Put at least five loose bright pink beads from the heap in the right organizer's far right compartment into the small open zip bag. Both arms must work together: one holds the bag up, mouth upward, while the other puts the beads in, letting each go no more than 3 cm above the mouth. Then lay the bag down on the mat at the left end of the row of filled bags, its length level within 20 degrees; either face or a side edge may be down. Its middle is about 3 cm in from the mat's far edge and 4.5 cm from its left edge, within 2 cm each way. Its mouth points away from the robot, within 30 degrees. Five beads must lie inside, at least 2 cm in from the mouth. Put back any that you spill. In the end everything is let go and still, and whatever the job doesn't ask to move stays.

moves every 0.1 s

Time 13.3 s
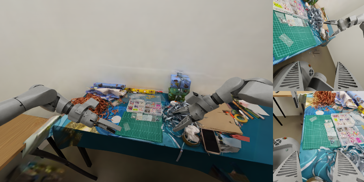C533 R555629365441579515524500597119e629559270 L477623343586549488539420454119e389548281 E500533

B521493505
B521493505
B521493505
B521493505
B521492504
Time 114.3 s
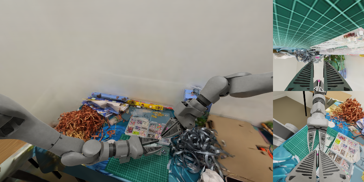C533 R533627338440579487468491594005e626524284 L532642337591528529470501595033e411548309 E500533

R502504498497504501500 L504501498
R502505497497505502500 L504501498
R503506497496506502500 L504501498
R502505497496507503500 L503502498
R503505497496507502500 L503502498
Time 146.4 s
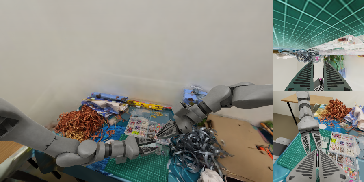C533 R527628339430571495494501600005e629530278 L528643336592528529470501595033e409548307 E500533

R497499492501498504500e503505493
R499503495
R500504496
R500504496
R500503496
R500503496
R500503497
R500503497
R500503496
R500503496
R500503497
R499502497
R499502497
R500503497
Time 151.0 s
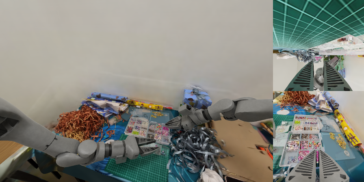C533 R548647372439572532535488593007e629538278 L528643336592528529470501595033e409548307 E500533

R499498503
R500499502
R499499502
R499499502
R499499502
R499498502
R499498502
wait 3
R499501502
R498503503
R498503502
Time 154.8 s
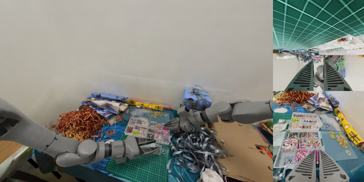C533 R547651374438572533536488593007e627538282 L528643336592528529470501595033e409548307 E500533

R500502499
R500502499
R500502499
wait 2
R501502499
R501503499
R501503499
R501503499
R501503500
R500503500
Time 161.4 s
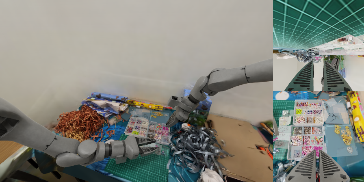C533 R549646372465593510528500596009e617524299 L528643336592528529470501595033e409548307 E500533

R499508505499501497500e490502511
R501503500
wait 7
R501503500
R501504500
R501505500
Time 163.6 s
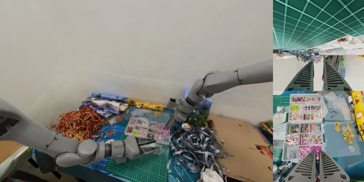C533 R550651372467594510529500596009e614526301 L528643336592528529470501595033e409548307 E500533

R498504500
R498504500
R498504501
R499503501
R498502501
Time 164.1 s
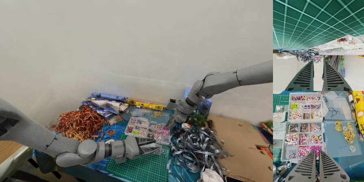C533 R550652372467594510529500596009e614527302 L528643336592528529470501595033e409548307 E500533

R498501500
R498501500
R498501500
R498501500
R498501500
R498501500
R498501501
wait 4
R499501500
R498502500
R498502500
R498502501
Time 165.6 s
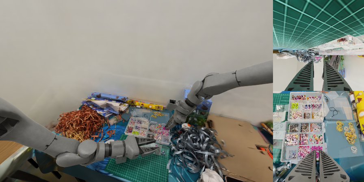C533 R549653372467594509529500596009e614528302 L528643336592528529470501595033e409548307 E500533

R499502501
R499502501
hold
hold
hold
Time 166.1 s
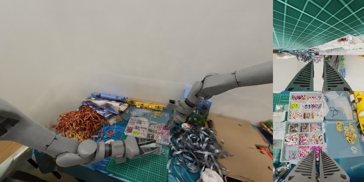C533 R549653372467594509529500596009e614528302 L528643336592528529470501595033e409548307 E500533

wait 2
R500502501
R500502501500500500495
R500502501500500500495
R501500502500500500495
R501500501500500500495
R501500501500500500495
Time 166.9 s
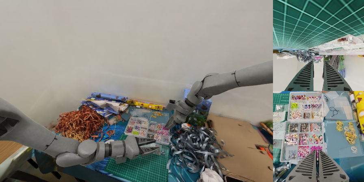C533 R549653372467594509528501596005e614528302 L528643336592528529470501595033e409548307 E500533

R500498500500500500505
R500495500
R500490501
R502486501
R502484501
R502484500
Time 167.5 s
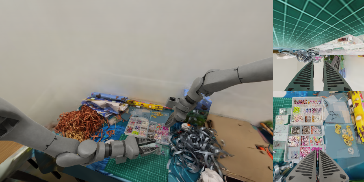C533 R548648372467594509528500596005e614525301 L528643336592528529470501595033e409548307 E500533

R503484500
R503484500
R503487500
R502493500
R502498499
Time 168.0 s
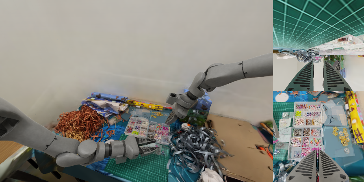C533 R548642373467594510528500596005e615522300 L528643336592528529470501595033e409548307 E500533

R502500499
R502500499
R503500499
R503500499
R502500499
R502501499
R502501499
R502500499
R502500499
R502501499
R502501499
R499499495e502498499
R491495484500500501500e506495494
R481490470500499502500e511492487
R473484457500499504500e514490481
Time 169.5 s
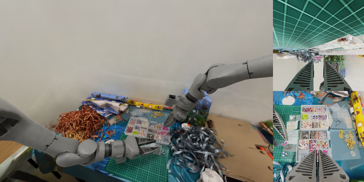C533 R542640364464593509526501596005e617520297 L528643336592528529470501595033e409548307 E500533

R468480448501498504500e516489477
R465476445501497504500e516491476
R467476446501496504500e514493478
R475481455501497504500e511496481
R484487471501498502500e507497487
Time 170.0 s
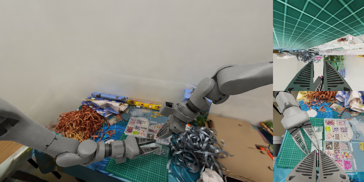C533 R527630339457590508521501598005e624517287 L528643336592528529470501595033e409548307 E500533

R494493488e503499494
R500498498
R501499501
hold
hold
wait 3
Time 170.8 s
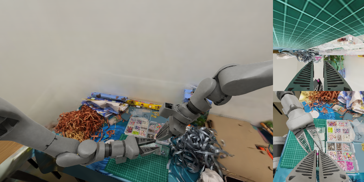C533 R526629337458590508521500598005e624517286 L528643336592528529470501595033e409548307 E500533

hold
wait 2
R500500501500500500514
hold
hold
R501501500500500500491
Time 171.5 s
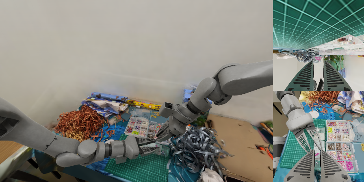C533 R526629337457590509521500598015e624517286 L528643336592528529470501595033e409548307 E500533

R501501500500500500495
R500501500500500500495
hold
hold
hold
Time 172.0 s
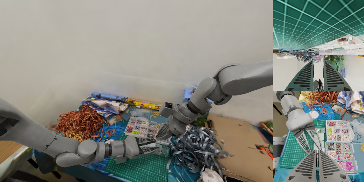C533 R526629337457590509521500598006e624517286 L528643336592528529470501595033e409547307 E500533

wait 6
R503499500 L494501502499497504500
R505498500 L488501504498495507500
R505496501 L486500506497494509500
R505497501 L489499507498495507500
R505497501 L489498507498495507500
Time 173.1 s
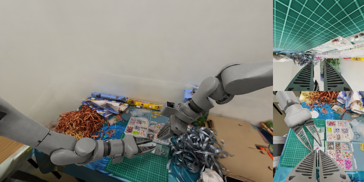C533 R528628337457590509520500598006e625517284 L523644338585539534462501593033e405539306 E500533

R506496501 L486500507497494508500
R507496501 L486499507497494509500
R505497501 L490498506498496506500
R505496501 L490498505497496506500
R506496501 L486501506496494508500e492484494
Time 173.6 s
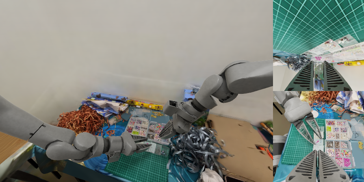C533 R530626337457590509520500598006e627517282 L516644340576552539454501589033e403530305 E500533

R507496501 L486500506496493509500e492483493
R505497501 L491499505498496506500
R504497501 L491499504497496506500
R506496501 L488500506495494508500
R507496501 L488498506495494508500
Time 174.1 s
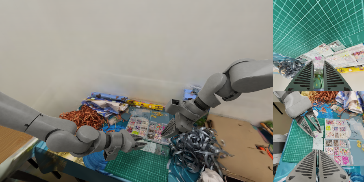C533 R533625337457590509520500598006e628517280 L510645342564565542444501583033e402522304 E500533

R507495502 L487498506495494509500
R507495502 L486500505495493509500
R507495502 L488499505495494508500
R508495502 L488501504494494509500
R508495502 L487501505493494509500
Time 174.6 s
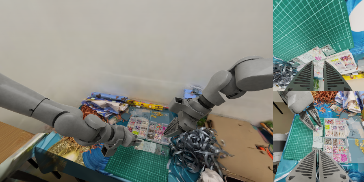C533 R536623337457590508520500598006e629517277 L503645344548578541434501575033e406513306 E500533

R507495502e502495494 L489501503494495508500
R504497502e500495497 L487501506494494508500
R500496504 L486502506493493509500
R499498502 L489501506494495508500
R499498502 L489502506493495508500
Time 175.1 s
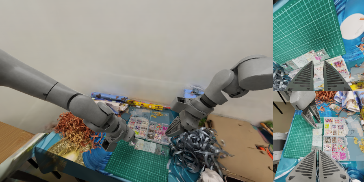C533 R538622338458590509521500598006e629516276 L497646346533588534426501567033e414506308 E500533

R498498501 L486503506491492509500
R498498501 L489502506494494507500
L490503505494495507500
L489504504492493507500
L491502505493495506500
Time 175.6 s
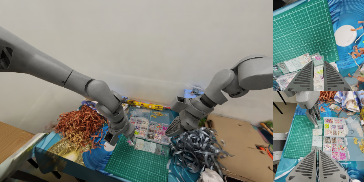C533 R538622338458590509521500598006e629516276 L491647348518595525418501557033e423502312 E500533

L491503504493495506500
L492504503492494506500
L492504504492494506500
L494504502495497504500
L495504502495497503500
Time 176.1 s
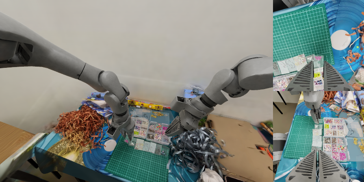C533 R537622338458590509521500598006e629516276 L488648349508599514413500549033e431501314 E500533

L495504500493496503500
L496504501493496504500
L497504500494496503500
L498503500496497502500
L497504500496497502500
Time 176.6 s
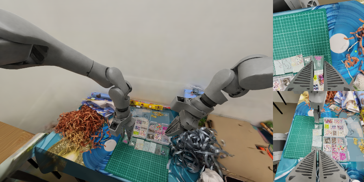C533 R537622338458590509521500598006e629516276 L486650350503600505410500543033e437503316 E500533

L497504500495497503500
L497504500495497503500
L498504499496498502500
L498504499496498502500
L498503499496498502500
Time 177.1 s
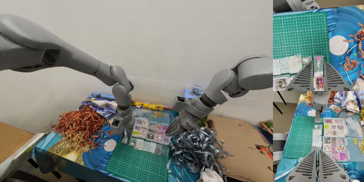C533 R537622338458590509521500598006e629516276 L484651350499600498408500538033e442506318 E500533

L498503499496498502500
L499503499497499501500
L499503499497499501500
L499503498497498501500
L499504498496497501500
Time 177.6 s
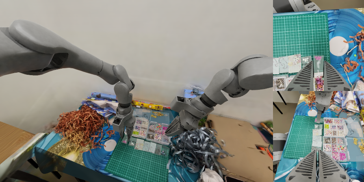C533 R537622338458590509521500598006e629516276 L484651351498600493406500535033e446509319 E500533

L497504498496497502500
L497504499496498502500
L498504499496498502500
L498505498496498502500
L498505498496498502500
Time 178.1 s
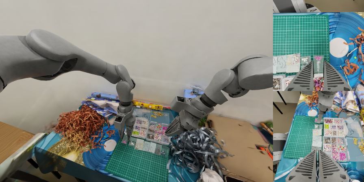C533 R537622338458590509521500598006e629516276 L484653351496599487405500531033e451513320 E500533

L498504498497498501500
L498503498
L499502498
L499502498
L499502498
L499501498
L499501498
L499501498
L499501498
L499502498
L499501498
L499501499
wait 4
L499501500500501500514
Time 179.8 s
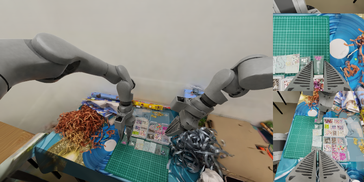C533 R537622338458590509521500598006e629516276 L483653350495599485404500529035e453515320 E500533

L500501500500501500514
L500501500500500500510
hold
hold
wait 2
L501495500
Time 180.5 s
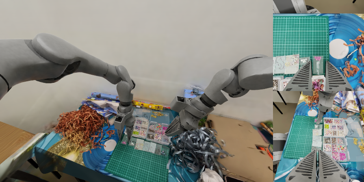C533 R537622338458590509521500598006e629516276 L483653350495599485405500530045e452515320 E500533

L501490500
L500486502500500500511
L499484502500500500511
L499484501500500500506
L499484501
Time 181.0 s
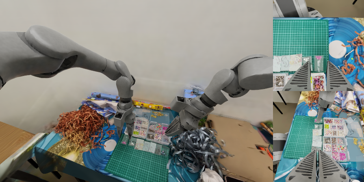C533 R537622338458590509521500598006e629516276 L484647350496599484404500529054e452511320 E500533

L499483501
L499483501
L499485502
L499492502
L499497501
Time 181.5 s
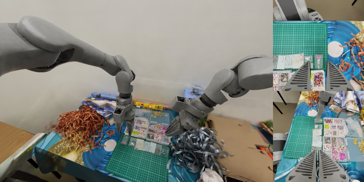C533 R537622338458590509521500598006e629516276 L484641350496599484404500529054e451507319 E500533

hold
hold
hold
hold
hold
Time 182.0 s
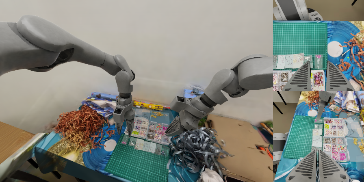C533 R537622338458590509521500598006e629516276 L483641350496599485404500529054e451507318 E500533

hold
hold
hold
hold
hold
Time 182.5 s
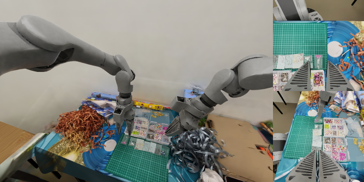C533 R537622338458590509521500598006e629516276 L483641350496599485404500529054e451507318 E500533

hold
hold
hold
hold
hold
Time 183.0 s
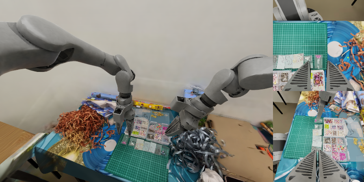C533 R537622338458590509521500598006e629516276 L483641350496599485404500529054e451507318 E500533

done
